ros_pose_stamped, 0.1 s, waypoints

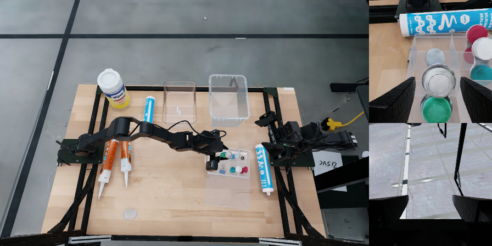R -13 -258 326, -5 85 53, -99 -13 10, 80. L -15 -182 57, -10 -88 -46, -99 11 0, 44. Camera -289 9 1040, 40 0 -92, 1 -100 0
right_pose: {position: {x: -0.0128, y: -0.2578, z: 0.3263}, orientation: {x: -0.333, y: 0.353, z: 0.673, w: 0.559}}
right_gripper: {position: 0.0798}
left_pose: {position: {x: -0.0146, y: -0.1815, z: 0.0573}, orientation: {x: 0.570, y: -0.635, z: 0.347, w: 0.388}}
left_gripper: {position: 0.0439}

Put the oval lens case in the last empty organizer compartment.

right_pose: {position: {x: -0.0128, y: -0.2579, z: 0.3266}, orientation: {x: -0.334, y: 0.356, z: 0.671, w: 0.559}}
left_pose: {position: {x: -0.0300, y: -0.1502, z: 0.0807}, orientation: {x: 0.571, y: -0.633, z: 0.350, w: 0.388}}
